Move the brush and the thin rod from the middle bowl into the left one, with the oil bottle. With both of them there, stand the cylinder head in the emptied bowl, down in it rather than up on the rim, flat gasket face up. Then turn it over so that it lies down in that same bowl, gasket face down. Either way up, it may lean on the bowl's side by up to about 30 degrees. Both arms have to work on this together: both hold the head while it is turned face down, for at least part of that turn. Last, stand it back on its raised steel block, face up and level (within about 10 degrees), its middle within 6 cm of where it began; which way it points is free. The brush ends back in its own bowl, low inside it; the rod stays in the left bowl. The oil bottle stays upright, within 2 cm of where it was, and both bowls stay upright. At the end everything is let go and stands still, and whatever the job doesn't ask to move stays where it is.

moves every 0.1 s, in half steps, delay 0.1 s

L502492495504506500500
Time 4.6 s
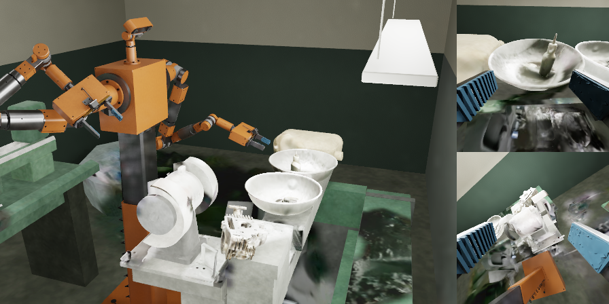C520 R407610606572564474439540431088e307598574 L546686781587535466464499407088e420698835

L502484490510512502500
L505466482519524502500
L507454477523532502500
L511446473527536501500
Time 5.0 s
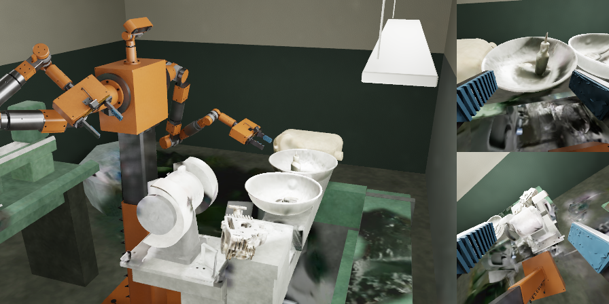C520 R407610606572564474439540431088e307598574 L547682777581541458452506413088e434696844

L511444466529538502500
L511452457529540502500
L512462450529540502500e662408554
L511478439531540501500e649410525
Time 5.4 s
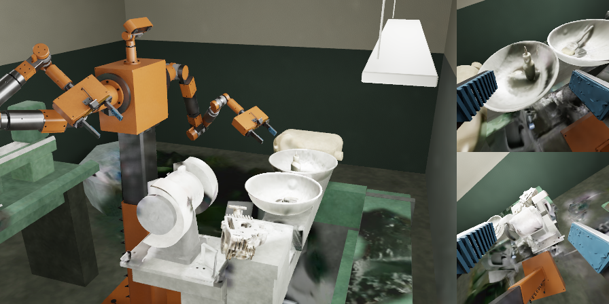C520 R407610606572564474439540431088e307598574 L548673768565553446428521434088e467684858

L512490430531540501500
L508508414529540502500
L508520404529538502500
L503528395528538502500
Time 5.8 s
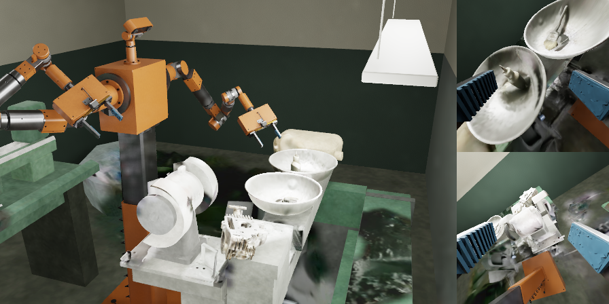C520 R407610606572564474439540431088e307598574 L549674752547567443412531465088e494668855

L504530392528540502500
L504534392529540504500
L504534390529538504500
L503534388529538504500
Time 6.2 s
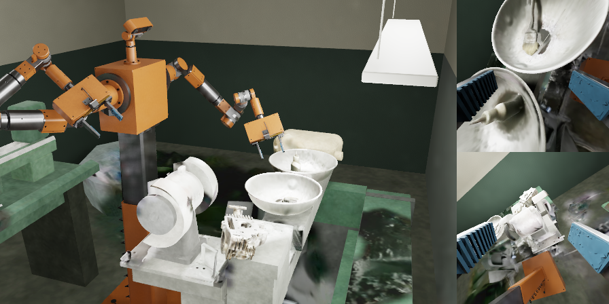C520 R407610606572564474439540431088e307598574 L549682729527581448405532500088e511659834

L501534389529540504500
L502530395526538503500
L500530401525534501500e503466355
L498524421521526501500e490480376
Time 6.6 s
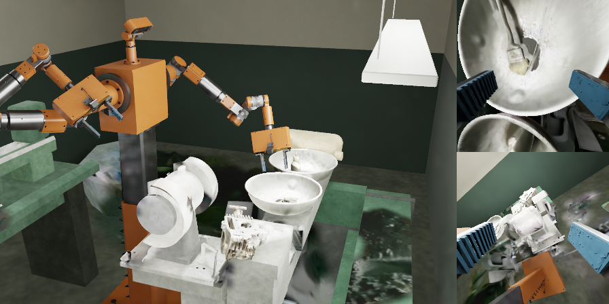C520 R407610606572564474439540431088e307598574 L550689707512591461409526534088e519648808

L495520438513520505500
L499510470506510504500
L499502494
hold
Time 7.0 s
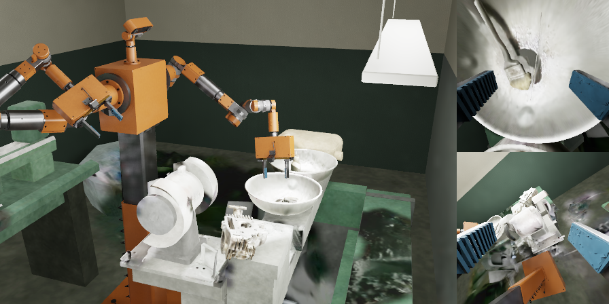C520 R407610606572564474439540431088e307598574 L550692697505595468414521546088e518644790

L501504502
L501504502
L499504503
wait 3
L501514497504504500484
L501526493509506500484
L502532490512508501472
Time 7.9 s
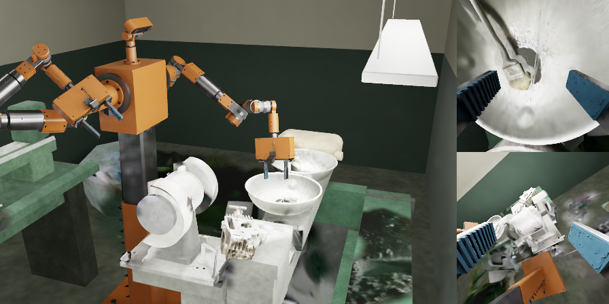C520 R407610606572564474439540431088e307598574 L550694697505595470414519548078e518644789

L503534488512510501477e478508453
L503534488512510501466e474510450
L496538486510510502475
L499548487507508501474
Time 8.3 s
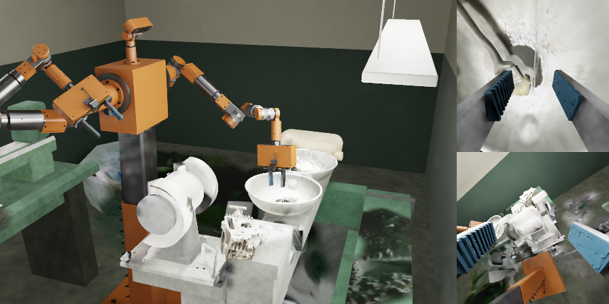C520 R407610606572564474439540431088e307598574 L550702695502598478418514555042e514644780

L500558487507506501484
L499552489505504502492e474512464
L500542491e476518473
L496532491
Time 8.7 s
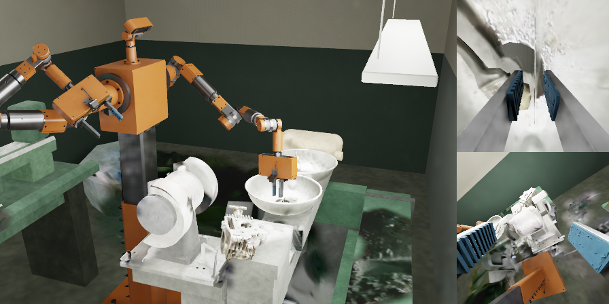C520 R407610606572564474439540431088e307598574 L551712692501598482420512559023e511644773

L496524495
L499512498
L500504500
hold
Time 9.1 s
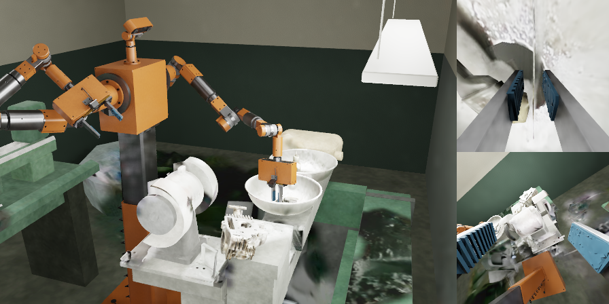C520 R407610606572564474439540431088e307598574 L551717692500598482420511559022e509646771

hold
L500500500500500500479
L500500500500500500479
L499500498500500500488
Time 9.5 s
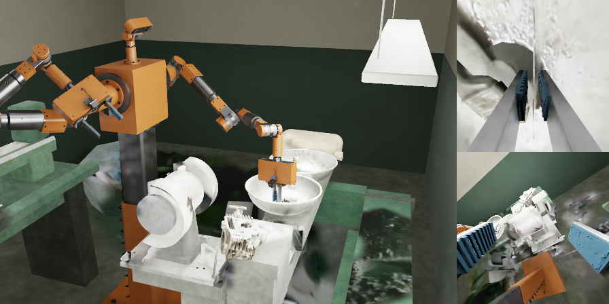C520 R407610606572564474439540431088e307598574 L551717692500598482420511559008e509646771

hold
hold
hold
hold
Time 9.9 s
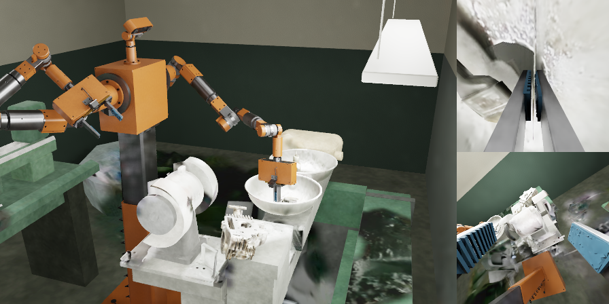C520 R407610606572564474439540431088e307598574 L551717692501598482420511559004e509646771

hold
hold
hold
hold
